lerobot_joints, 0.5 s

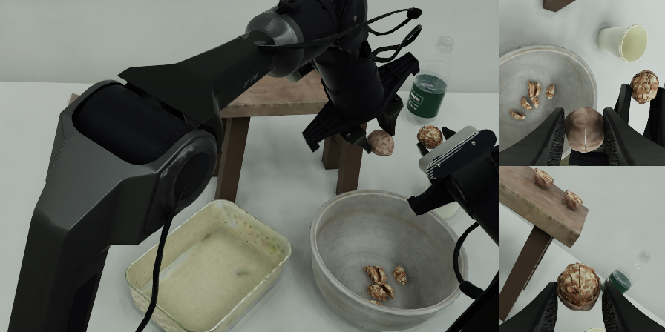R joints 36 92 -24 35 -56 -50, 361 -170 202, 98 13 -18, 21 -80 56, 31. L joints -44 113 -105 -14 57 -60, 342 -72 233, 20 -51 -83, 31 -78 55, 27. Camera -234 214 718, 72 -17 -68, -12 -98 13
{"right_j1.pos": 35.6, "right_j2.pos": 91.5, "right_j3.pos": -23.8, "right_j4.pos": 34.6, "right_j5.pos": -55.5, "right_j6.pos": -50.3, "right_grip.pos": 31, "left_j1.pos": -43.6, "left_j2.pos": 112.8, "left_j3.pos": -105.3, "left_j4.pos": -14.3, "left_j5.pos": 56.6, "left_j6.pos": -60.0, "left_grip.pos": 27}

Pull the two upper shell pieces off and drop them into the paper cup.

{"right_j1.pos": 23.0, "right_j2.pos": 91.3, "right_j3.pos": -24.1, "right_j4.pos": 34.7, "right_j5.pos": -55.1, "right_j6.pos": -50.6, "right_grip.pos": 19, "left_j1.pos": -48.0, "left_j2.pos": 118.4, "left_j3.pos": -108.4, "left_j4.pos": -4.7, "left_j5.pos": 47.2, "left_j6.pos": -53.5, "left_grip.pos": 16}
